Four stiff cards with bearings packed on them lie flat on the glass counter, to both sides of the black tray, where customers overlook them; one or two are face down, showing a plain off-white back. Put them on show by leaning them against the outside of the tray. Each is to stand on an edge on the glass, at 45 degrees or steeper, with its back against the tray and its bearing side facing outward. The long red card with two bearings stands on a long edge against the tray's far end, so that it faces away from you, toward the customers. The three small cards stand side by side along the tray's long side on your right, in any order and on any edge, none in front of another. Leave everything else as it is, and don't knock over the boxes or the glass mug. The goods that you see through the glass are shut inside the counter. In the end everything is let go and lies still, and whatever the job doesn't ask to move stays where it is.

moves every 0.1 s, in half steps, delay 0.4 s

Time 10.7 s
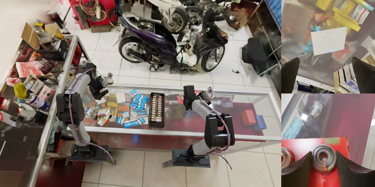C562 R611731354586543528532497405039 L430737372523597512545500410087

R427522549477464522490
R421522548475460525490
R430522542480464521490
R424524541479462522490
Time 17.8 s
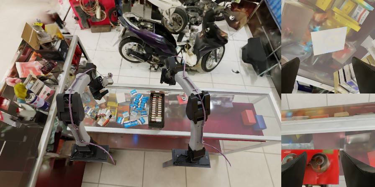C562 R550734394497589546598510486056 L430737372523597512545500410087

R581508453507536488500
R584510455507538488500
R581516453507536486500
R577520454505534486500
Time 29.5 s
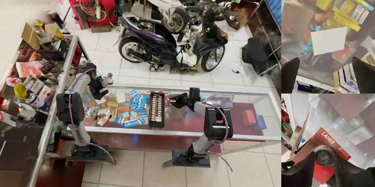C562 R557747366456572554523567430030 L430737372523597512545500410087

R496500499
hold
hold
hold
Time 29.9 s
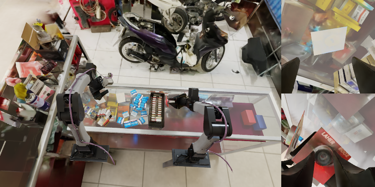C562 R555748365453572552523566429030 L430737372523597512545500410087

hold
hold
R502502500500500500518
R500502500500500500518
R502502500500500500516
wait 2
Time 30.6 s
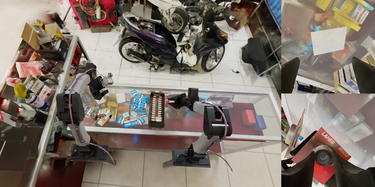C562 R555748365452571551523567429030 L430737372523597512545500410087

hold
hold
R508498500 L499520496
R514496499500502500500 L499542494500498500500
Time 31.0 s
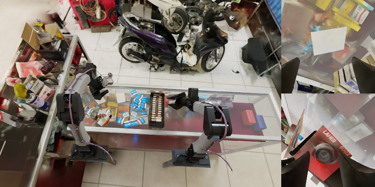C562 R555748365452571551523567429047 L430737372523597512545500410087

R520492499 L497560488
R528488495 L495568481496496501500
R537476493 L496566483
R541462490504500501500 L498562482494496499500
R539434484510500508500 L499548486494498499500
R534414479516498515500 L499536486
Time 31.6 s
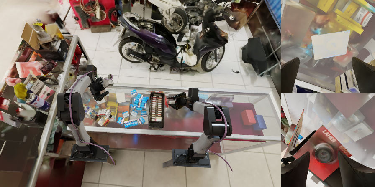C562 R555748365452571551522566428047 L430742373523596514545503410087

R523416478516498515500 L500526490
R512428474514496515500 L498522490
R505442470510496514500 L498520490
R503452468507496513500 L498520490
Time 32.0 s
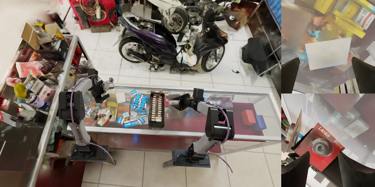C562 R561744362451571550519565426047 L430749372523596513545502411087

R501460471505496511500 L498520490
R501468471503498512500 L498518490
R502476475502498510500 L500518490
R502478475504500507500 L500518490
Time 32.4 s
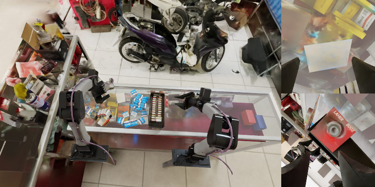C562 R563733360445564554515571431047 L430750372523596513545502411087

R502482475501500506500 L498518490
R504482472501500506500 L498514490
R504488474 L499508496
R503494479 L500504498
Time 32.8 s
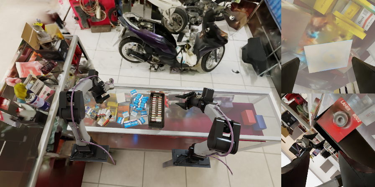C562 R563729359442560555512573433047 L430751372523596513545502411087

R501500479 L498504500
R502502481 L500504498
R502502481
R504502481
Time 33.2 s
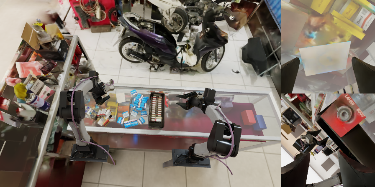C562 R564725357440557556510575434047 L430753371523597512545500411087

R503502487
R502502493
R499502496
hold
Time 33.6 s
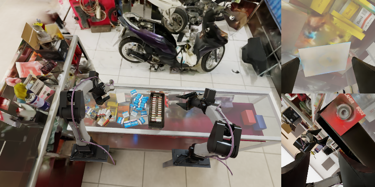C562 R563725356440557556510575434047 L430754370523597512545500411087

hold
hold
hold
L499500502500500500460
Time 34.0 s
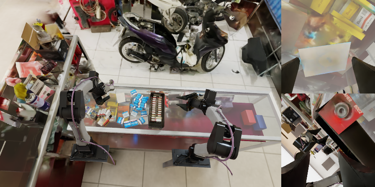C562 R564725355440557556510575434047 L430754370523597512545500411087

L498500500500500500460
L500500500500500500460
L500500500500500500460
L500500500500500500460
L506482501502498500490
L514464499
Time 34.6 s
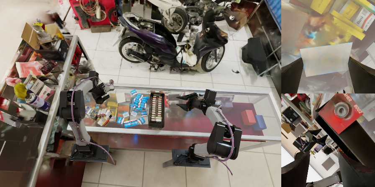C562 R564725355440557556510575434047 L430754370523597512545500411073

L538448495509490496490
L561434496518486491490
L579422495524482488490
L589422493525480484490
L592432488521478478490
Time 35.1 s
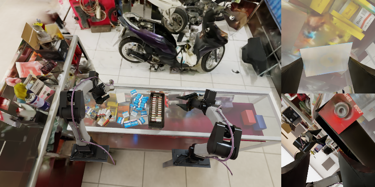C562 R564725355440557556510575434047 L430753370523597511547499412073

L593438484519476475490
L568452485514482480490
L570452485513482478490
L576450483514482474490
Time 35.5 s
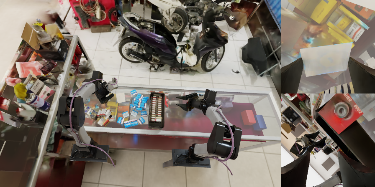C562 R564725355440557556510575434047 L440745369526594523554506416073

L588444481516484471490
L594440479515484468490
L596440479512484464490
L589446476510484465490
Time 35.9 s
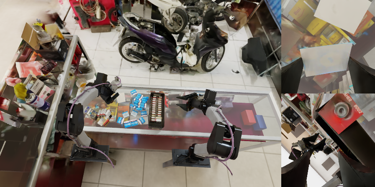C562 R564725355440557556510575434047 L449741367530590532562507422073

L588446474507484463490
L590446474507486461490
L583448476506488464490
L584448473503490462490
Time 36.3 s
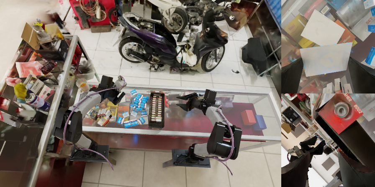C562 R564725355440557556510575434047 L463736365539582542568505427073

L586448473502490458490
L580450474501492463490
L579450470499494461490
L584448471498496457490
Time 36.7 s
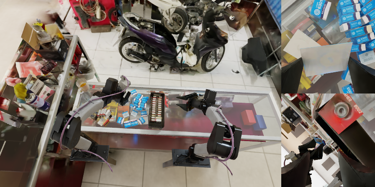C562 R564725355440557556510575434047 L477730363551571549574494433073

L573450472499498461490
L577452469494500460490
L581452468494502458490
L573458470493504465490
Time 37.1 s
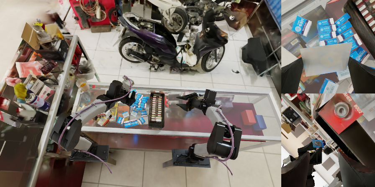C562 R564725355440557556510575434047 L490726361561559553574481436073

L574470467488506466490
L579474468485508463490
L569480469486508468490
L570480465484510467490
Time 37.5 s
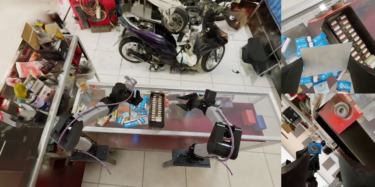C562 R564725355440557556510575434047 L502719359571544554569467436073

L578474467485512463490
L566478467485510471490
R509474486502500508500 L564482466483512473490
R518450471506498515500 L571468470486514466490
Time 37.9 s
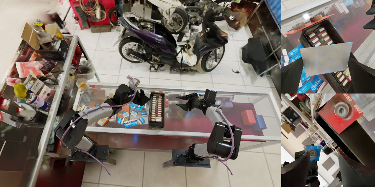C562 R564725355440557556510575434047 L512715357579532551561452436073

R522438472510498516500 L570464473486514468490
R514428472517494519500 L575464471482518469490
R508424473519492518500 L579448477487518464490
R505426480520492516500 L575438480490518465490
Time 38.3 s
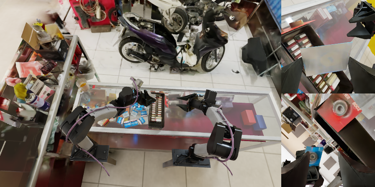C562 R564724353439557555507573432047 L522714354586522547549439438073

R495436489520492514500 L567446478489518472490
R489446498519492510500 L559450479491516473490
R486456501514494509500 L555450480494514475490
R486464501512494507500 L549454482495514481490
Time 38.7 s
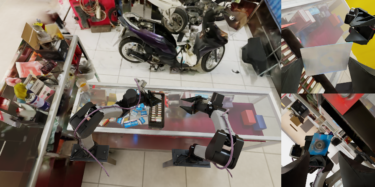C562 R567716347434550556499574433047 L532713352591512540535428441073

R488470501508496506500 L543456483496512483490
R484480502505496505500 L537452485500512484490
R483484504505496503500 L537454485500510484490
R480490503503496503500 L537456485500510484490
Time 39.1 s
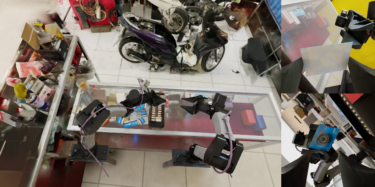C562 R566710346431544558497578437047 L538711350594505535525421444073

R480494503 L537458485501510485490
R484498502 L532460486501510487490
R490498502 L526460488503508489490
R495500503 L522460488506506490490
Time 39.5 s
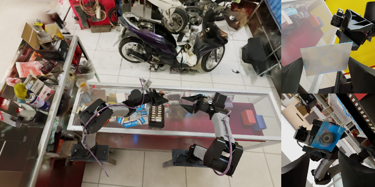C562 R565707346430541559496580440047 L541710350595501532519418446073

R497500503 L520462489506506492490
R497500503 L520462489508506492490
R497500503 L520462489508506492490
R497500503 L516470490507504494490
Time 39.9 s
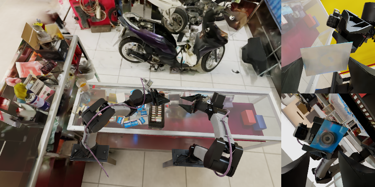C562 R562707346429540558495579440047 L544710349595499530515416448073

L509482494
L501490498
L500494500
L500494500
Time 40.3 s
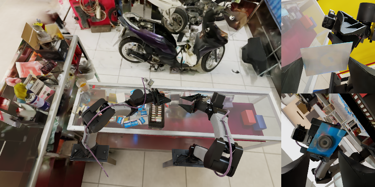C562 R562706346429540558495580440047 L546707348596496528512416447073

L499494502
L500494502
L500494500
L498496500
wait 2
R477502508502500501500
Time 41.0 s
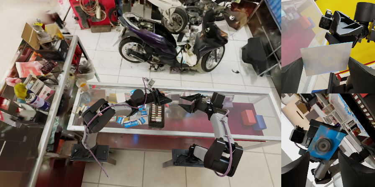C562 R562706346429540558496580440047 L547706348596495527511417446073

R460504512
R456508507497502505500
R464506503493506506500
R472500503495508503500
R476498502497506503500
R480498503496506501500
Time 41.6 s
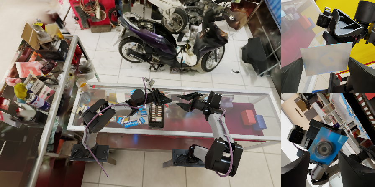C562 R557707348428537558498583444047 L547706348596495527511417445073

R488498501496506501500
R489496498
R489496498
R491496498
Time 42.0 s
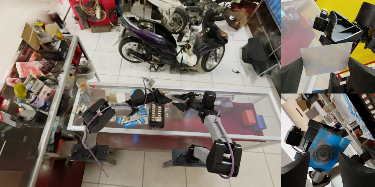C562 R552707349428537558496582443047 L547706348596495527511417445073

R493496498
R493496498
R493496496
R493496496
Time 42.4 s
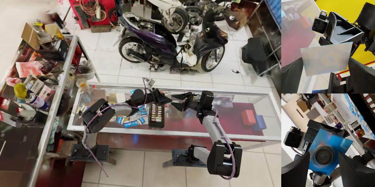C562 R549707349428537559495582442047 L547706348596495527511417445073

R492496494
R492496492
R492494492
R494494491
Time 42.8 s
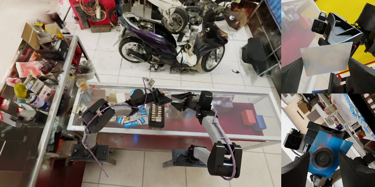C562 R549707350429538560495581442047 L546705348596494527511417445073

R494494491
R494494491
R494496491
R494496491 L500504500
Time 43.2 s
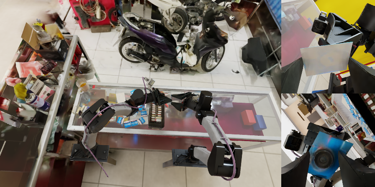C562 R549708350430538561494581442047 L546705348596494527511417445073

R494498493 L500504500
R495498495
R495498495 L500504500
R495498495
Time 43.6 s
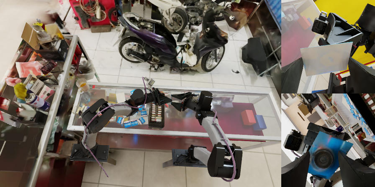C562 R549707350431538561494582443047 L546705348596494527510417445073

R495498495
R495496495
R495496495
R495496497
R495496497
R495496497
R495496497
R495496497
R497496497
R497496497
R497498497
R501496496
R505494495
R499494494
R492494494
R493492496
R493492496
R493494496 L501502504
R495494495
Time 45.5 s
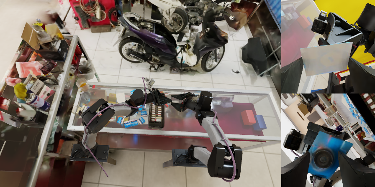C562 R548707349430538561494581442047 L546705347596494526510417445073

R495494495502496501460
R495494495502496501460
R495494495502498501472 L504502501
R495496495502498500472 L505502503
R497496495502498500472 L505502503
R497496497 L503502503
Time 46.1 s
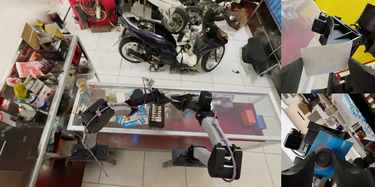C562 R548707349430538561494582442029 L546705347596495526510417445073

R497496497 L505502503
R497496495 L505502503
R497496495 L503502503
R497496497 L503502503
R497496497 L505502503
R495496495 L505502503
R495496495 L503502503
R497496497 L503502503
R497496497 L505502503
R497496495 L505502503
R497496497 L505502503
R497496497 L505502503
R497496497502498500520 L503502503
R497496497502498500520 L503502503
R497496497502498500517 L505502503
L505498505
L505498505
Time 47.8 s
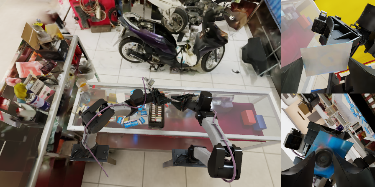C562 R548707349430538561494582442030 L546705347596494526510417445073

L505498505
R504500499 L505498505
R510502500 L505498505
R518502500 L505498505
R527502502 L505498505
R526502506 L505498505
R532502513503506495500 L505498505
R538504520502508493500 L503498505
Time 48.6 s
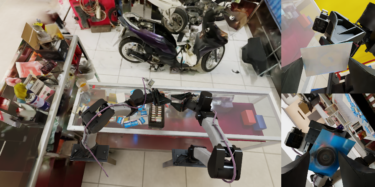C562 R548706349429537560494582443047 L546705347596495526510417446073

R543506523504510493500 L503498505
R546506530506514490500 L503498503
R551506533505516488500 L503498503
R552510537505518486500
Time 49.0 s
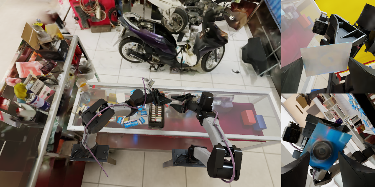C562 R548706346425536556494581441047 L546705347596495527511417446073

R551510539504520485500 L501506498
R547510540504522485500 L499508496
R545510541504522485500 L499506496
R545510542504524485500 L499504496
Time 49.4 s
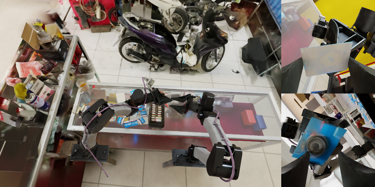C562 R548706344422533553495580441047 L546704348596494528511417445073

R546512544504524483500 L500504498
R538512538503522485500 L500504498
R527514528501518485500
R519514520500514490500
